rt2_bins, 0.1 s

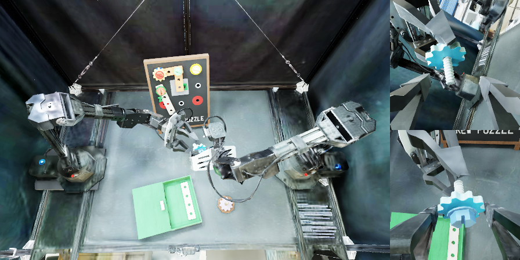R -14 -41 243, 54 43 -72, 33 -90 -29, 53. L 18 -20 224, -52 -86 1, -34 20 -92, 58. Camera -286 -20 962, 44 -1 -90, -1 -100 0

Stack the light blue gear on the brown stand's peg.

0 128 128 128 128 128 128 204 126 126 131 128 128 128 2
